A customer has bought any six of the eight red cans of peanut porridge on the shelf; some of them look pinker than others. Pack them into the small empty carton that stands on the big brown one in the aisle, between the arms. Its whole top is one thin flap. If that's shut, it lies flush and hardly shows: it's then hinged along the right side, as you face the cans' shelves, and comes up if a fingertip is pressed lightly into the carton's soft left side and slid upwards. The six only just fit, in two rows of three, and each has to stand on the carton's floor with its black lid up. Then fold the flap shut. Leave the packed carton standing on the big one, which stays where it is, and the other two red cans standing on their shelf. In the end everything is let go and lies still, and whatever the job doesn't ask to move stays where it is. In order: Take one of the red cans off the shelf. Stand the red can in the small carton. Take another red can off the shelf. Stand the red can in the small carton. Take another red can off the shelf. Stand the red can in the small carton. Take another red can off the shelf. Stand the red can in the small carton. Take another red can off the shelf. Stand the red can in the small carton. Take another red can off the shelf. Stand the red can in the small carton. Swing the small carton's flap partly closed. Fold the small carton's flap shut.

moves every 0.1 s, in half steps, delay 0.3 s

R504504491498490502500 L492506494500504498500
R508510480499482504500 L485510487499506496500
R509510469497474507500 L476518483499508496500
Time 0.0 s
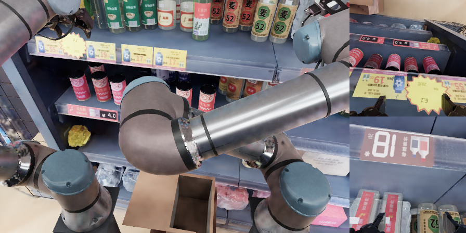C543 R604578419510555583400504509088 L419581434501588547400498506088

R508510461498470509500 L471522482501510494500
R505508458498470511500 L469526482501510494500
R504508456498470511500 L467528483501512494500
R500504455496470511500 L468530487501512494500
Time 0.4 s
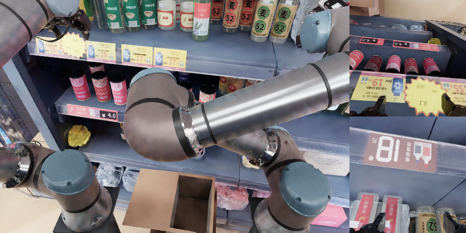C543 R604580417503556582400502503088 L418582432503588546400499508088

R500500453494470510500 L469532489501510494500
R495498452492470508500 L470532492501510494500
R491496453488472509500 L468536495499510496500
R487496452483474508500 L469538499501508496500
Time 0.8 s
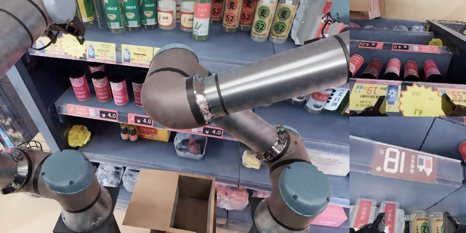C543 R605581412491558581401498490088 L414585430507588546401501513088

R481494453479478507500 L469538501501508496500
R479496453477480505500 L471540500501508496500
R477496454477482505500 L472540502501508496500
R474496457474486504500 L474540502503508497500
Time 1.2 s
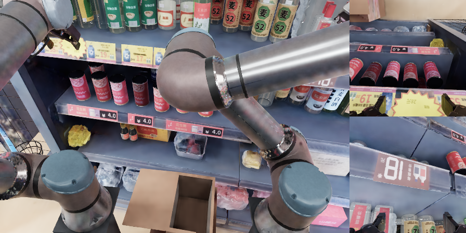C543 R604581407480560577402494480088 L410589430510588546401503516088

R472498457474488504500 L474540502503506497500
R470498458472490502500 L474542504503506497500
R470498459472492502500 L474542504503506497500
R468502460470494503500 L476542503505506497500
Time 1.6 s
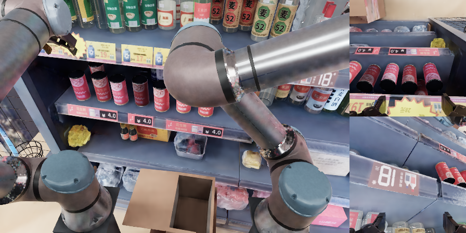C543 R602581401473567569404490473088 L407594430513588546402505520088

R469506462469496501500 L476542503507504496500
R469508462467496501500 L478544503508504498500
R469510464467498501500 L478542503510504498500
R467512464467498501500 L480544502510504498500
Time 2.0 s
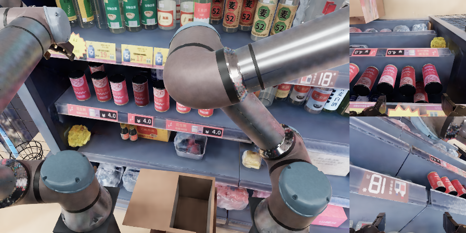C543 R598581396469575559406484471088 L403599430516587547403506522088

R466516467469500501500 L480544504510504498500
R465518471469502501500 L481544506510504498500
R464520475469504501500 L481544508512504497500
R461522480471506498500 L482544512512504497500
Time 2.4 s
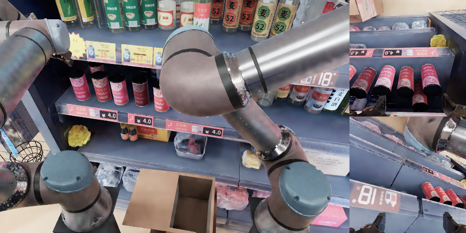C543 R594582392468582548406480472088 L401604430518585550403506524088

R460524484471508498500 L485544516514504497500
R459524489473510498500 L486544518514504497500
R459524491473510498500 L486542518514504497500
R457522493475512497500 L486542520514504499500
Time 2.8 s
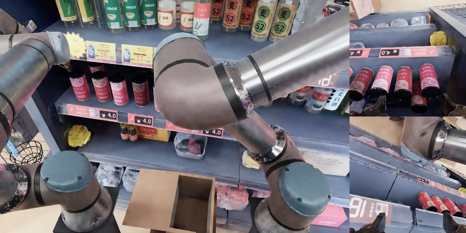C543 R589584388468587538406476476088 L399610431519582554404506526088

R456520494476514495500 L486542522514504499500
R456518496478514495500 L489542523514502499500
R456516496480516494500 L489542523514502497500
R456516496482516494500 L489542523514502497500
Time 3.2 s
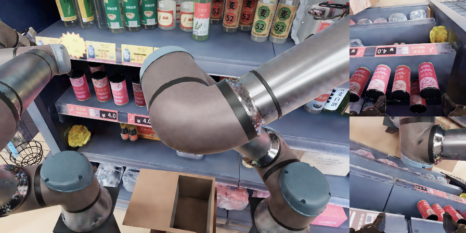C543 R584587387470591529405474483088 L397615433521579558404505528088

R454514496482518494500 L489540523516504496500
R454514496484518493500 L489540523516504496500
R454514496484518493500 L489540523516504496500
R454514494486520493500 L488542521518504496500
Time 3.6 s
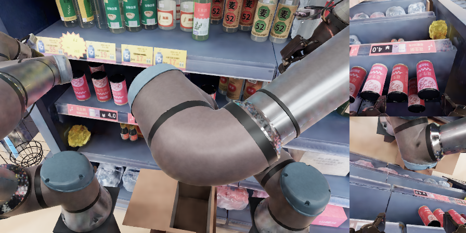C543 R580589387473594523404475490088 L396619436522575562404504529088

R454514494488520492500 L488542521518502496500
R454514494488520492500 L488542519520502498500
R456512494490520492500 L488542519520502498500
R456512494490522492500 L487542517520502498500
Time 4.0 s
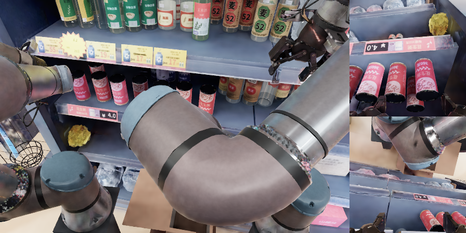C543 R574591386477596518403477499088 L394624439524571566405504531088

R454514494490522492500 L487542517520502496500
R454514494490524494500 L487542515521502495500
R454514494490524494500 L487542515521502495500
R454514494490524494500 L487544513521502495500
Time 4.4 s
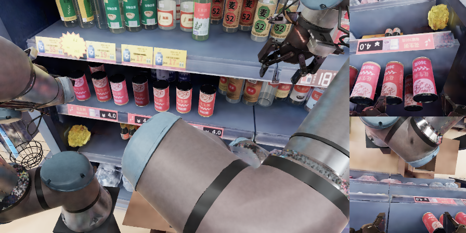C543 R568592386482597515402481510088 L393630442526564572405502532088

R454516496490526494500 L487544513521500495500
R454516496492526494500 L485544514521500495500
R456516496492526494500 L485542514521500495500
R456518497493528495500 L485542516521500493500
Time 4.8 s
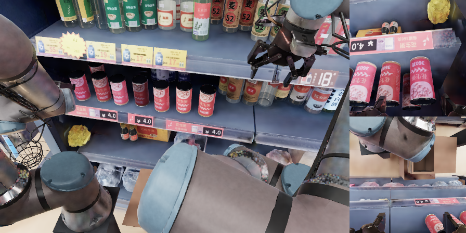C543 R562594385486598513403484520088 L391635444528557577406501533088

R456520497493528495500 L487542515521502493500
R456520497493530495500 L487542517521502493500
R456522497495530497500 L487542517521502493500
R457522499495530497500 L486540522519502494500
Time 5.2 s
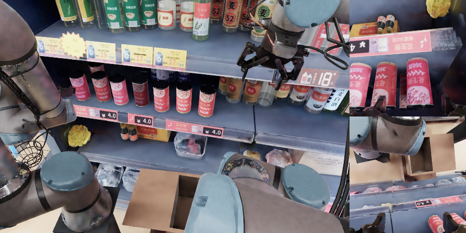C543 R557596384490599511406487531088 L389640446529549582406500533088

R457524499495532497500 L487538523519502494500
R459526501495532497500 L488536529515502495500
R459526501495534497500 L491532533513504495500
R460526503496534499500 L494524528510504498500
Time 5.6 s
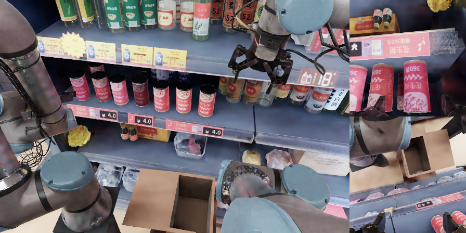C543 R552598384493599509410489543088 L387645448531541586406500534088

R460528503496534499500 L497518521508504498500
R460528503498534498500 L497510515
R460528503498534498500 L498506509
R460530505498534498500 L499502504
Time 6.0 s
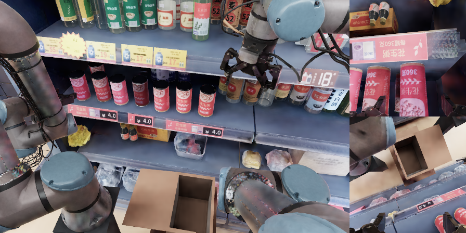C543 R547601384495600508417491555088 L386649451533536588406500535088

R460530505498534498500
R460530505496536499500
R460530505496536499500
R460530505496536501500
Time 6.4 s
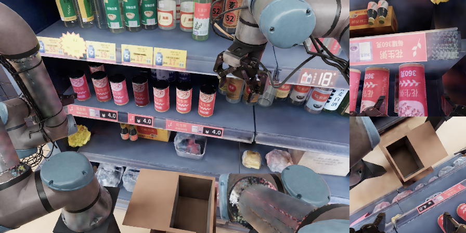C543 R542604384496600508425492565088 L386650452534534588407500536088

R460530503498536500500
R462530502498536500500
R462530502498536500500
R462530502498536500500
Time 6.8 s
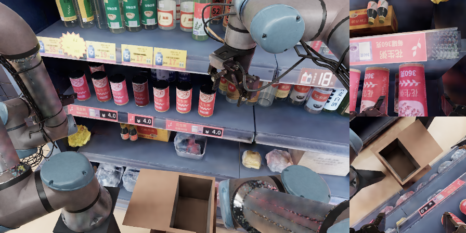C543 R537608385498600507437494577088 L386650453534534588407500536088

R462530502498534500500
R461530501498534498500
R461530501498534498500
R461530501498536498500
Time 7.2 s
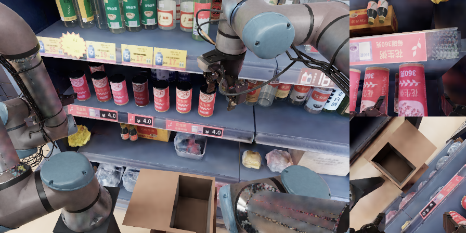C543 R533611385498600506448494585088 L386650453534534588407500536088

R459530501498536500500
R460530503498536500500
R460530503498536500500
R462530502498534500500
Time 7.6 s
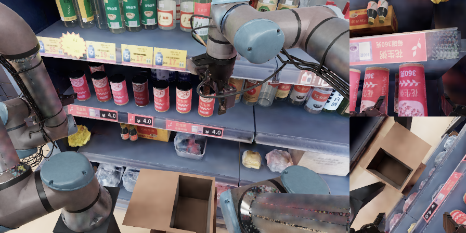C543 R528615386500600505462495592088 L386650453534534588407500536088

R462530502498534500500
R472524502498526500500
R472524502498526500500
R474522504498524500500
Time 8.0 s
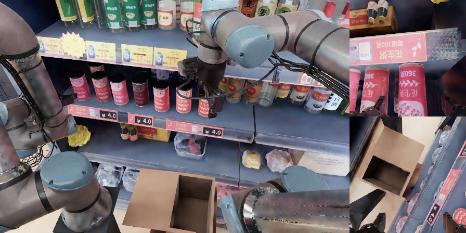C543 R523618386500600504475496597088 L386650453534534588407500536088

R476520503498522500500
R477520505498522500500
R477520505498520500500
R479518505498520500500
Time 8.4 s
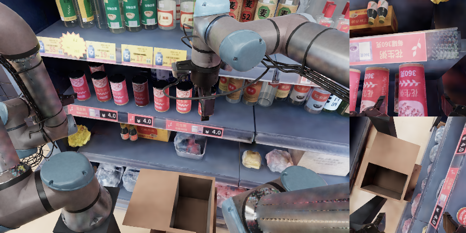C543 R520621386500600504486496599088 L386650453534534588407500536088

R479518505498518500500
R480516504498518500500
R480516504498516500500
R482514504498516500500
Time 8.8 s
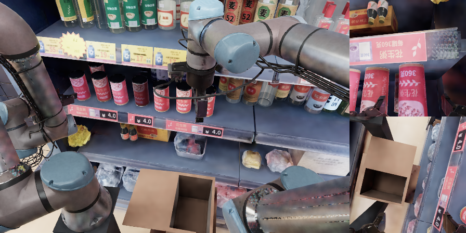C543 R517623387500600503495497600088 L386650453534534588407500536088

R485514505498514500500
R487510505498510500500
R489508505500510500500
R489508505500508500500
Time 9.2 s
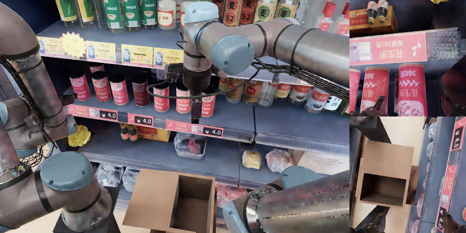C543 R514625387501600502503498600088 L386650453534534588407500536088

R489506505500508500500
R491506504500508500500
R491506504498508500500
R493506504498506500500
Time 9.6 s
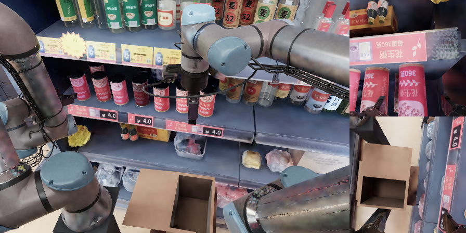C543 R513627388501600501508499600088 L386650453534534588407500536088

R493504504498506500500
R493504504
R493504504500506502500
R493504504
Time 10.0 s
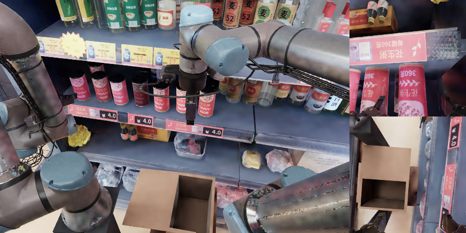C543 R512628388501600501511499599088 L386650453534534588407500536088

R493504504500506502500
R493506504
R492506502498506500500
R492506502
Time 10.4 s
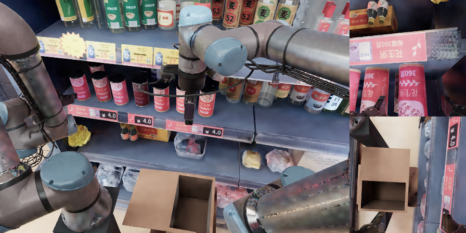C543 R511628389500600501513499599088 L386650453534534588407500536088

R492506502498506500500
R495504503
R497502503
hold
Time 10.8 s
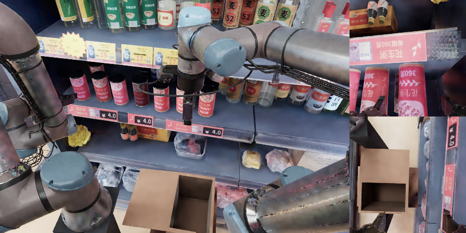C543 R511629389500600500515500599088 L386650453534534588407500536088

hold
hold
L503504512500498500491
L507506523500498500491
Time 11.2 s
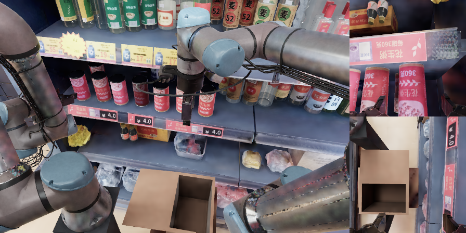C543 R510629389500600500517500599088 L386650453534534588407500536088

L510508535498498500491
L513510540
L514510544
L516510546
L516512546
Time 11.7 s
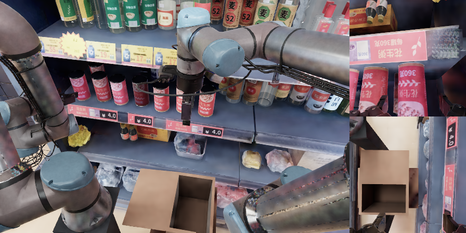C543 R510629389500600500517500599088 L387650455533534588406500535081

L516512544
L516512544
L516512544
L516510544
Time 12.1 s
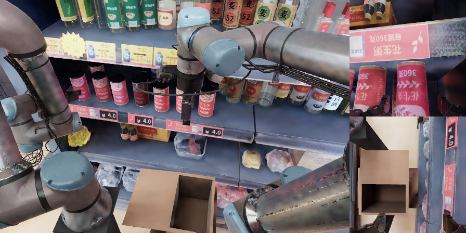C543 R510629389500600500517500599088 L388651460533535588406500535079

L516510544
L513510540
L513510538
L512510534
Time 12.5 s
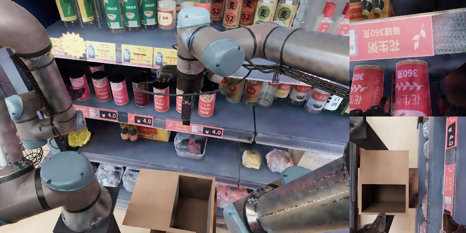C543 R510629389500600500517500599088 L390652465533535588406500535079

L510508526
L510508524
L509506521
L506506517
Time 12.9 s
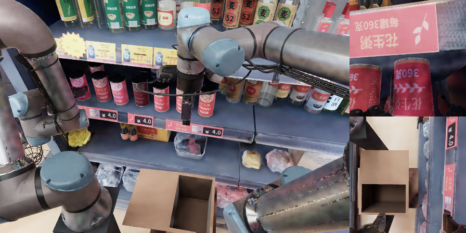C543 R510629389500600500517500599088 L392653470533535588406500535079

L505504513
L504504507
L501504504500500498460
L500504502500500498460
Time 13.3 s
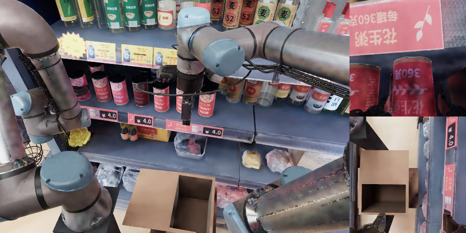C543 R510629389500600500517500599088 L393654472533535588406500535079

L500502502500500498460
hold
L500500500500500500460
L500500500500500500460
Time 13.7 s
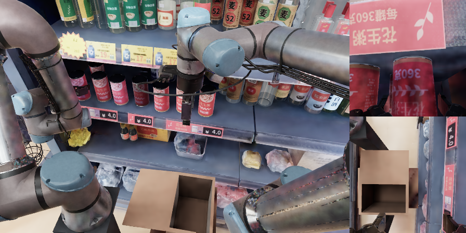C543 R510629389500600500517500599088 L393654473533535588406500535074

L500488500500500500460
L500476500500500500460
L500464500
L500454498
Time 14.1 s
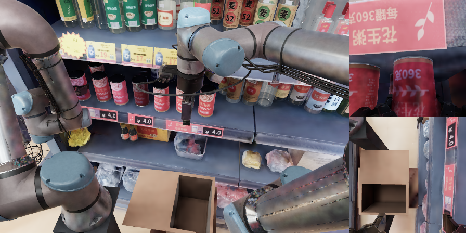C543 R510629389500600500517500599088 L393654473533534588406500535065

L500462498
L500472498
L500482498
L500490500
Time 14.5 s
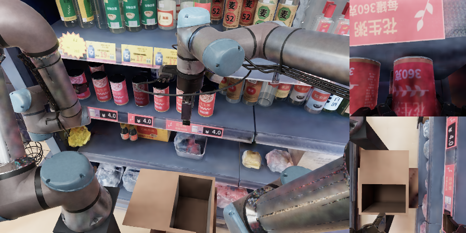C543 R510629389500600500517500599088 L393651473533535588406501535065

L500494500
hold
hold
hold
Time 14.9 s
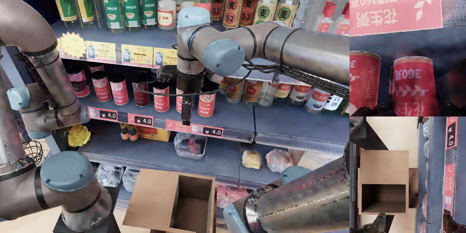C543 R510629389500600500517500599088 L393649473533535588406501535065

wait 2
L501502487500504500490
R498498500 L505500476500508500490
L506500464500512500490
L507498457500514500490
L510496455500516500490
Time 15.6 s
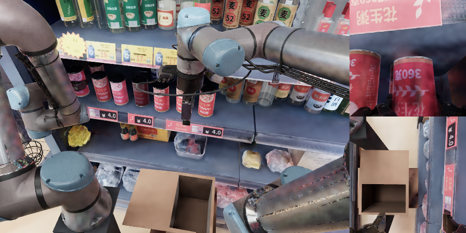C543 R510629389500600500517500599088 L393648473533534588407500536065

L514496454500516500490
L516498453500516500490
L519498455500516500490
L523498456500516500490
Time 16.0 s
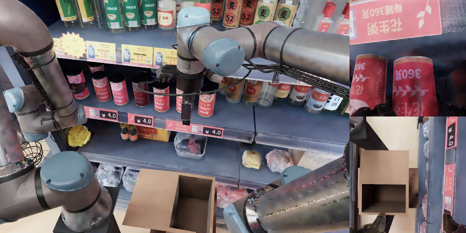C543 R510629389500600500517500599088 L394648469537534586408500540065

L525498457500516500490
L528498459500516500490
L530498459500516500490
L532498458500516500490
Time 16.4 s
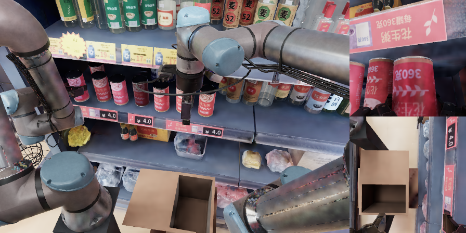C543 R510629389500600500517500599088 L396648464543534583411500546065

L530498460500514500490
L533498464500514500490
L535498465500514500490
L538498467500514500490
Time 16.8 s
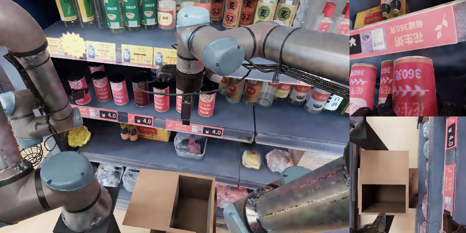C543 R510629389500600500517500599088 L399648459549534580414500552065

L540500468500514500490
L542500468500514498490
L542500468500514498490
L542500468500514498490
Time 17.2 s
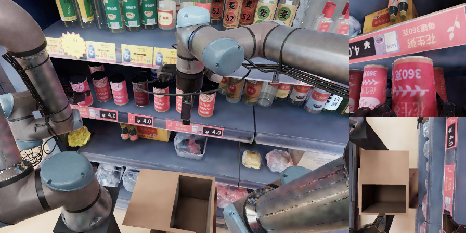C543 R510629389500600500517500599088 L404648454554534577418500557065

L541498470500514500490
L541498470500514500490
L541498472500514500490
L543500472500514500490
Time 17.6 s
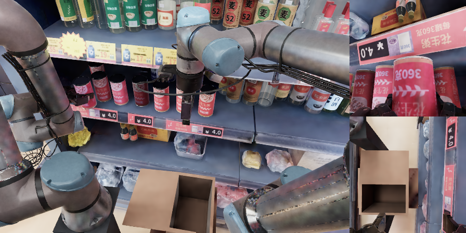C543 R510629389500600500517500599088 L409648450558534574421500562065

L543500472500514500490
L543500474500514500490
L543500474500514500490
L545500473500514500490
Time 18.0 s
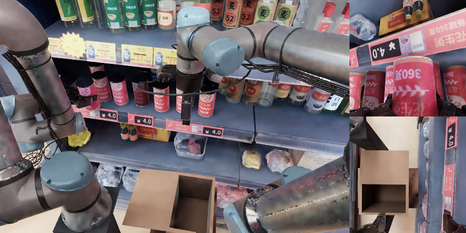C543 R510629389500600500517500599088 L414648447562534570425500566065

L543498474500512500490
L543498474500512500490
L543498474500512500490
L543498474500512500490
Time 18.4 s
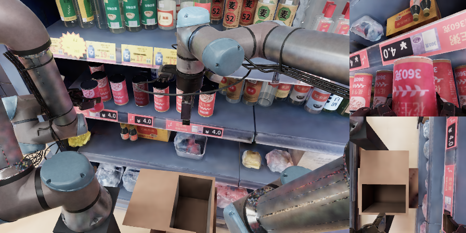C543 R510629389500600500517500599088 L418648444566534567429500570065

L545498473500514500490
L545500473500514500490
L545500473500514500490
L545500473500512498490
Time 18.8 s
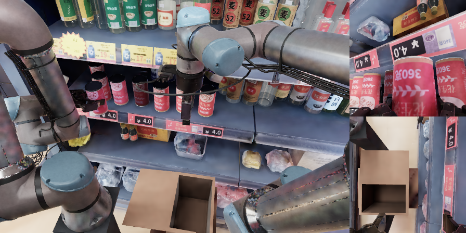C543 R510629389500600500517500599088 L424648440569534563433500574065

L544500476500512498490
L544498476500512500490
L544500476498512500490
L544500476498512500490
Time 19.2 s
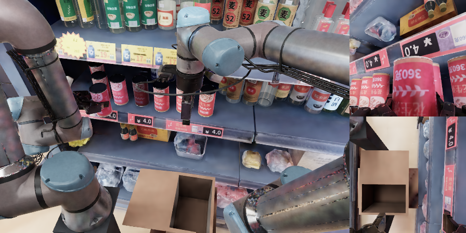C543 R510629389500600500517500599088 L429648438572534560436500577065

L544500476500512500490
L544500476500512500490
L544500476500512500490
L545500473500512500490
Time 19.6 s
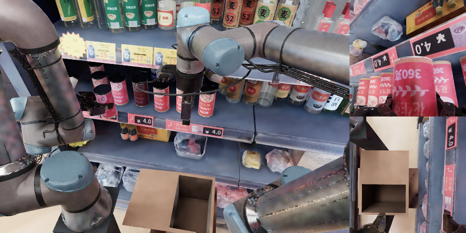C543 R510629389500600500517500599088 L434648435575534556440500580065

L543500474500512500490
L544500476500512500490
L544502476498512500490
L544502476498512498490
